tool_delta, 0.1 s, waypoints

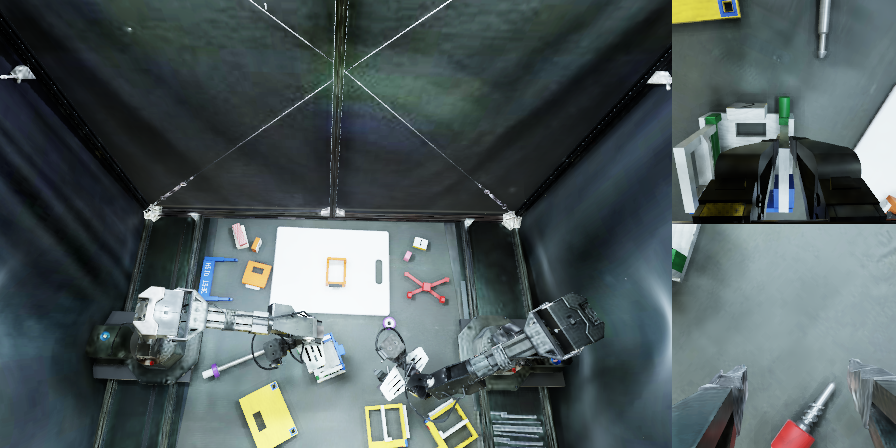R 158 1181 127, -42 85 32, 74 12 66, 44. L -43 1188 181, -7 100 -2, -39 -1 92, 9. Camera 1254, 2 91 42, 100 -3 0

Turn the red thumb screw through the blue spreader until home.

R460512469468507520501 L500500500500499501491
